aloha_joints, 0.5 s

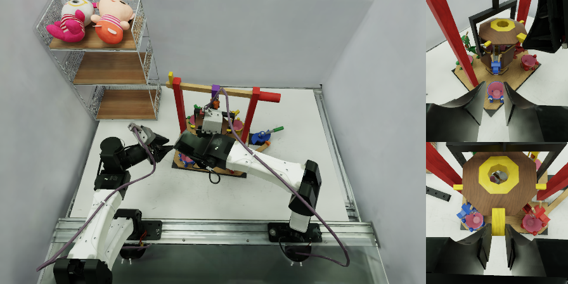R joints 66 106 103 -61 50 60, 265 30 226, 82 -6 -56, -9 -100 -3, 20. L joints -1 43 29 5 51 7, 253 175 236, 61 -79 -9, -79 -61 0, 29. Camera -160 31 953, 51 -2 -86, 1 -100 3
[-0.018, 0.745, 0.502, 0.091, 0.899, 0.120, 0.34, 1.154, 1.847, 1.796, -1.066, 0.874, 1.048, 0.23]

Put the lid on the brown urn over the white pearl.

[-0.018, 0.745, 0.502, 0.091, 0.899, 0.120, 0.34, 1.102, 1.876, 1.805, -1.032, 0.872, 1.002, 0.00]
